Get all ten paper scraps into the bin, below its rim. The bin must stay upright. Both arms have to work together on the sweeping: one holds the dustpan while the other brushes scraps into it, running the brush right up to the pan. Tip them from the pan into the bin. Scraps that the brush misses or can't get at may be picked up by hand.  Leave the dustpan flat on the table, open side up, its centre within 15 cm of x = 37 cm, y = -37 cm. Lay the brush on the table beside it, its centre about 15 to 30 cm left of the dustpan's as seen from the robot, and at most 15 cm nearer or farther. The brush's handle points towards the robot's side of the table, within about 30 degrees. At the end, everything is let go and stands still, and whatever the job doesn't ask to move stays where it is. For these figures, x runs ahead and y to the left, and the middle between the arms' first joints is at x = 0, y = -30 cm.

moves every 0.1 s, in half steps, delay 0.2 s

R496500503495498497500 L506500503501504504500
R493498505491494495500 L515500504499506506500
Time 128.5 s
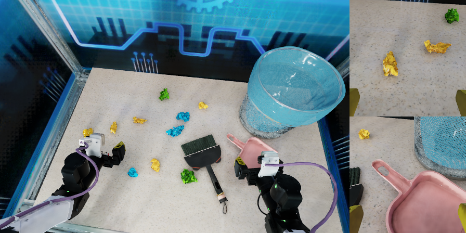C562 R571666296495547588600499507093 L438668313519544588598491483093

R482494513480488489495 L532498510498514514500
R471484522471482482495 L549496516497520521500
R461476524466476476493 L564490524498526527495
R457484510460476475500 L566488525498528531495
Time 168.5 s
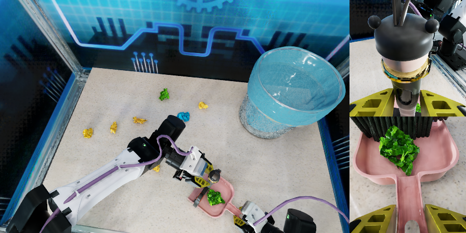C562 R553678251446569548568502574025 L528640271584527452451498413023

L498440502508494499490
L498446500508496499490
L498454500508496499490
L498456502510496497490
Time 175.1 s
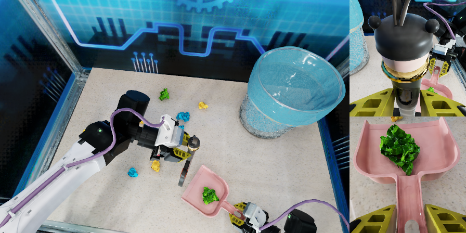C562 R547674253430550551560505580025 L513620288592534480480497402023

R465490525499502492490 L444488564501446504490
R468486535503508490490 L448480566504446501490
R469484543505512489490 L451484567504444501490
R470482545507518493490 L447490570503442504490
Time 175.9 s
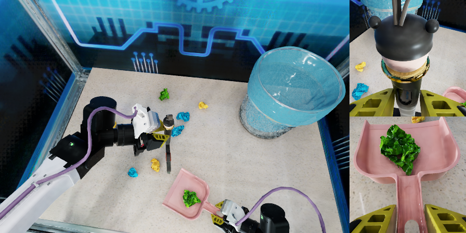C562 R531673253427555540552507585025 L495623304588540524529493405023

R461466552513524504490 L431484574504438501490
R459464554513524506490 L427486575503438504490
R457462554513522508490 L425484575503438504490
R452462559513522508490 L423484575503438504490
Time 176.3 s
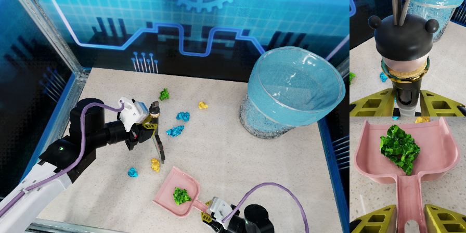C562 R523672254428556541554508584025 L485624313577544547555494416023

R448460560513520508490 L421482573503438504490
R438456565515522506490 L421480571505438503490
R435456567517524506490 L419478572505436503490
R429456568517526506490 L423476571505438503490
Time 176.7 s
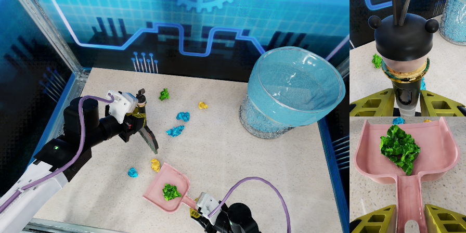C562 R514671257429556542556509583025 L475626322559548565576494435023

R429458568515528504490 L425476571505440503490
R454462561515528506490 L445476558504454501490
R452462559515530506490 L447490556500458502490
R447466556513532504490 L447498554499456504490
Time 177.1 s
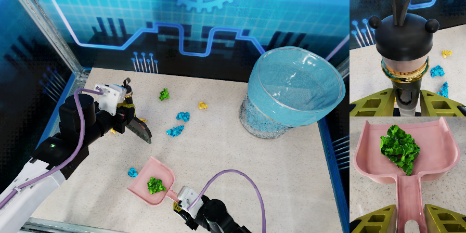C562 R501668262430556544558507582025 L465624329540549578590496456023

R454470549511528505490 L456498546499464504490
R450468549511530507490 L454494547501462504490
R450474549509534505490 L450492545501462504490
R459480542508530503490 L459492542503468504490
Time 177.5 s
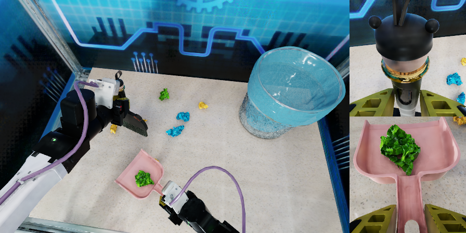C562 R491666266433555549561505579025 L459625334528550582595496470023

R455482538506532503490 L455494542503466504490
R455488540504538501490 L451496543501462504490
R465494537502534500490 L461492540503468504490
R460498536502534500490 L455492540503464504490
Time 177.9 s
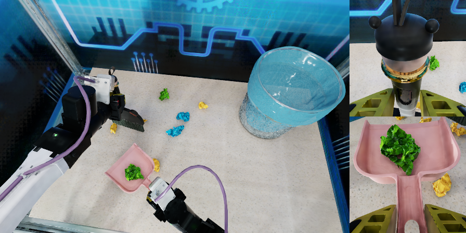C562 R481663269436553556568504573025 L453625338515551585599497484023

R461502538500540500490 L449494541503462506490
R468502535502534500490 L457494538503468504490
R462508531500536498490 L451496539503464506490
R463514537500542498490 L447496540501462506490
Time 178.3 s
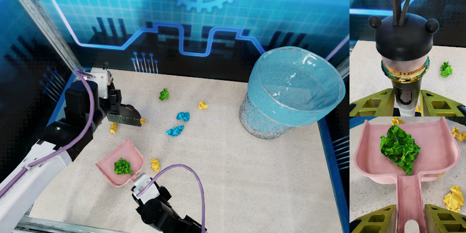C562 R471662272441554560573505568025 L449625341505551586600498496023

R448520545497546496490 L442496546501456506490
R449530543495548495490 L436498547501454508490
R464542545495550493490 L431500544501454508490
R476550548495550491490 L431504540501454508490
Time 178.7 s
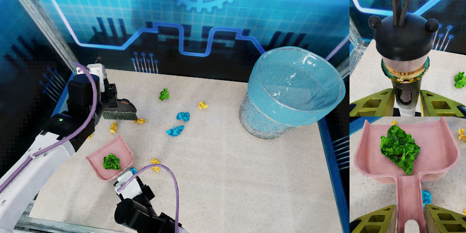C562 R458663275448555565581507558025 L443625347490551585599499512023

R490558548494550489490 L432504537501456508490
R500560544494546487490 L438504533501458508490
R511552537498540488490 L449502525499464508490
R516546532496536486490 L456506518499470508490
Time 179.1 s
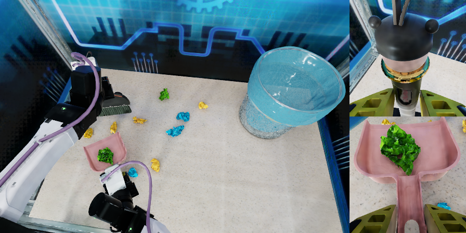C562 R448669281460560570589509544025 L435626352475551582596501529023

R520542528496530486490 L464510515499474508490
R518536526496528486490 L465514513499476508490
R523536523496524486490 L469514512499480508490
R527532521498522486490 L475514511501482508490
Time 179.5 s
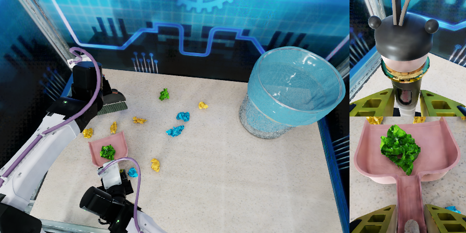C562 R445673284468564570593508535025 L431626354467551579593501538023

R531530520498518486490 L479514509501486508490
R531528520498516486490 L483518508501488508490
R529524518498516488490 L485524508501488506490
R526522517501514490490 L485526508501488506490
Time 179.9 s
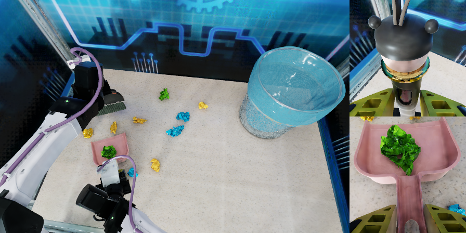C562 R445676284473568568595507531025 L429628355463551578591503542023

R526522517503514492490 L487526508501488506490
R525522517503512492490 L487522510501490506490
R523522519503512494490 L487520510501490506490
R523518519505512493490 L487518510501490508490
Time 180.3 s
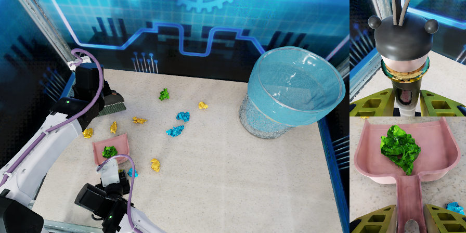C562 R445676284475570567595506529025 L428629355462551577590503542023

R520512515503510494490 L487518510501490508490
R516510512503506495490 L487520510501490508490
R509506505 L489518508501492506490
R504504499 L492510503501494504490
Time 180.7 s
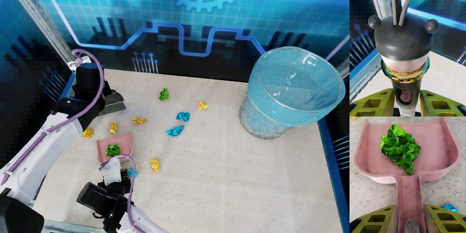C562 R447678286479569569597504525025 L428630355461550577590503544023

R502504498 L496498501
R502504498 L500492502
R502504498 L502494502
R502504498 L502496502
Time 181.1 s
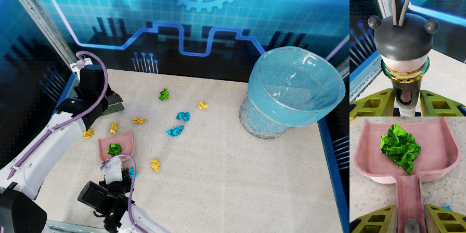C562 R448678287480569569597503524025 L426632356457550576588506547023

R501504496 L504496501
R499502496 L504496501
R499502496 L504496501
R497500496 L502496502
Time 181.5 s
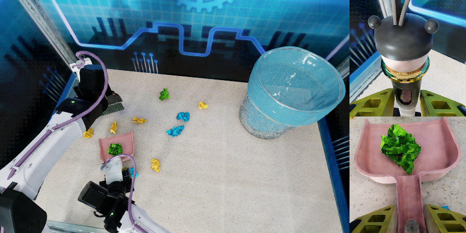C562 R448679287481569570597503524025 L426632356457549575588506547023

R497500496 L502496502
R497500496 L502496502
L502496502
R500498498496498501490 L502508500
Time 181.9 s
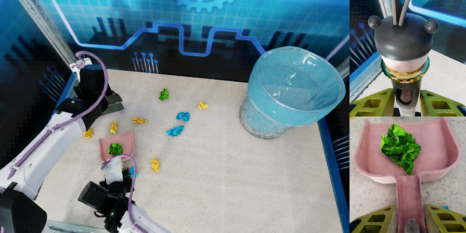C562 R448679287481569570597503524025 L426632356457549575588505547023

R500496500496496499490 L504520499
R500496498494494499490 L506542497
R500496498494494499490 L505568493
R500496498494494499490 L507576475494500499490
R500496498494494499490 L513566462
R500496498494494499490 L521538445496500499490
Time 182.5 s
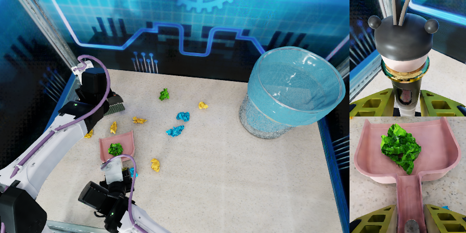C562 R448679287481569570597503524025 L426636355457549576588505547023

R500496498494496501490 L526518428495502497490
R500494498496496501490 L532520409488504498490
R500494498 L531522403486506498490
R499494496 L525518406486504498490
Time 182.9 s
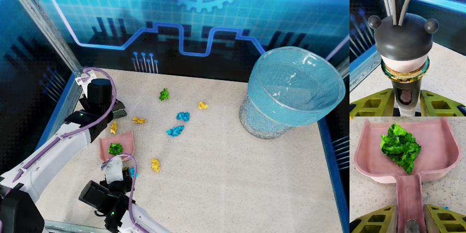C562 R448679287480569569597503525025 L428641350456548576587503549023

R499494496 L518512409486502498490
R499494496 L516508413486502500490
R499494496 L515506415488502502490
R499494496 L510504422490502503490
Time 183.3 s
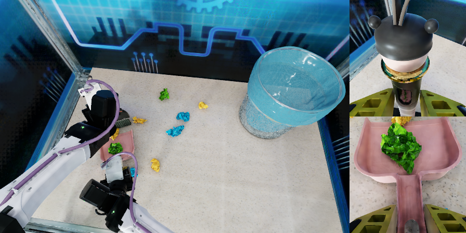C562 R448679288480570569597503526025 L433641340459550576588503547023

R499496496 L505502431490500503490
R500496498 L495488450492498503490
L489474465493498505490
R500498498506502503490 L485448478493500505490
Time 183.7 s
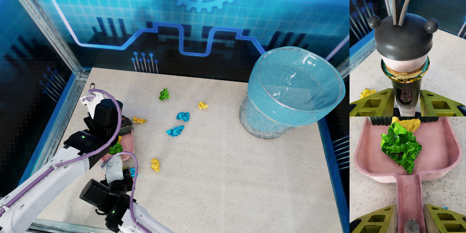C562 R448679287479570568596503526025 L437640333460552576589502545023

R500498498513502504490 L485418490495500505490
R502502500513502504490 L487418492
R498500500525502509490 L482424500495502505490
R494500501536502511490 L471436508491500505490
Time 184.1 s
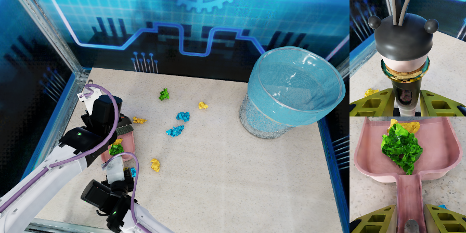C562 R449679287479570568596503527025 L437634333460552576589502546023

R486486498534500512490 L462446517491498507490
R476468499528498510490 L463464521493498509490
R467446496519490507490 L456502514493494511490
R465426493513482508490 L445520508494488513490
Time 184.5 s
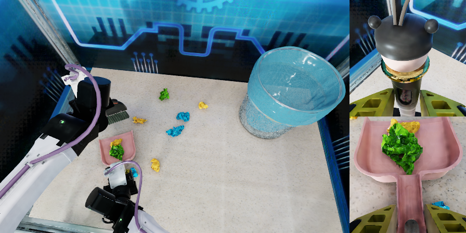C562 R450680285476563574596503529025 L434619337458548577587498549023

R468426502509472509490 L426522504500480514490
R475428511503466510490 L409522500506472515490
R480440517505472509490 L425522496504476516490
R483448525505472509490 L423520496504474514490
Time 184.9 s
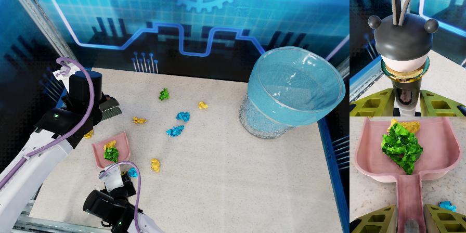C562 R447677282469564570592501539025 L426619340452546574584500555023

R483452526503468508490 L419514497506472511490
R481452521505474509490 L429516496503476510490
R477454525508474511490 L422524492501474510490
R476460528510474513490 L422526492501474510490
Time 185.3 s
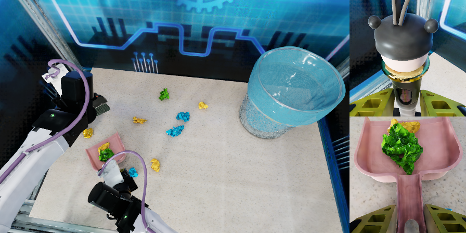C562 R447675283460568562585501553025 L414620341440541569576500565023

R477462527510480513490 L438524492499480508490
R473474536512488514490 L448522491499482508490
R467486541512496514490 L460518491499486506490
R461494542512498514490 L466518490499488506490
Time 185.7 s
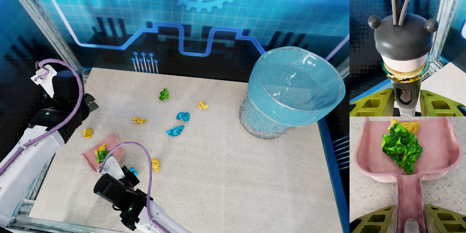C562 R446675284454570554577502563025 L404622341432537563568500573023

R459494542514500516490 L470520490497490506490
R464506543510502511490 L476528489495492505490
R467510543505504507490 L480532489495492505490
R466508543505506507490 L482536488493494505490
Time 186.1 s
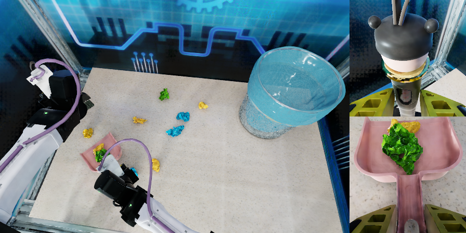C562 R445676286452570552575502566025 L401622341429535561565499576023

R475510538503506504490 L482536488495494505490
R482514531 L484534488495494505490
R486514528502504502490 L486534488495496505490
R488514528502506502490 L488534487494496503490
